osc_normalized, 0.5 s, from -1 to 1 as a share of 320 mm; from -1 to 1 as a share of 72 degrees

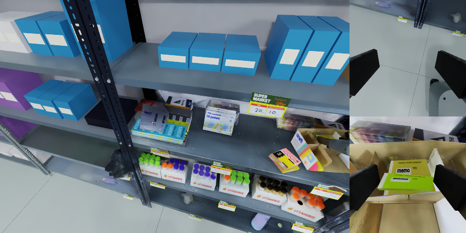R 775 -675 78, 80 -6 -60, -7 -100 1, 85. L 417 406 -278, 43 0 -90, -1 -100 -1, 88. Base. Camera 260 2 679, 74 4 -67, 3 -100 -2

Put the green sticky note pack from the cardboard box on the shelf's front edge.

[0.000, 0.000, -0.001, 0.000, 0.000, 0.000, -0.78, 0.000, 0.000, 0.000, 0.000, 0.000, 0.000, -0.99, 0.000, 0.000, 0.000]
